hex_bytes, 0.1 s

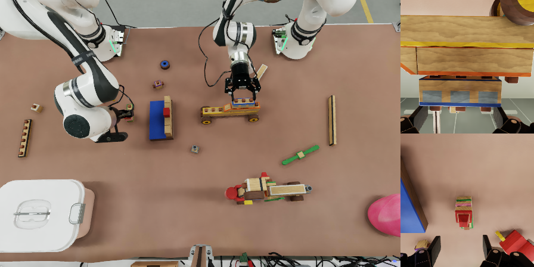R -364 823 409, -3 84 54, -100 1 -7, 63. L 169 778 439, 4 -2 -100, 100 0 4, 90. Camera 933, -2 94 35, 100 2 0

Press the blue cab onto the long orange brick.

8008008008008008004907FC7FF7FE800800800000
